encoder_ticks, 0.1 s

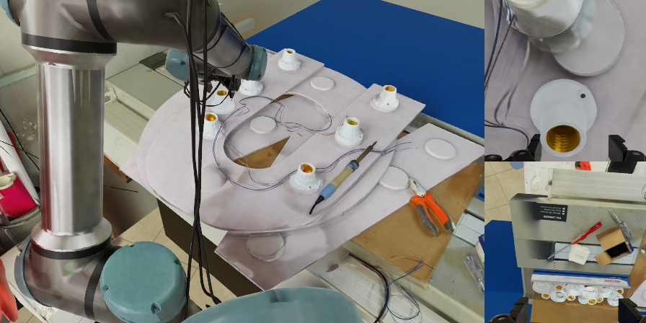R joints 46 -127 110 -96 -70 -41, 376 -332 476, 50 -1 -87, -2 100 -3, 88. L joints 113 -63 102 -149 -92 6, 576 660 126, 32 10 -94, -30 96 0, 68. Camera -121 -10 768, 55 46 -70, 64 -77 0
2571,599,3296,960,1248,1578,88,3336,1331,3211,358,1001,2112,68

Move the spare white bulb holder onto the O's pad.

2571,599,3296,960,1248,1578,88,3326,1321,3224,353,1005,2103,68
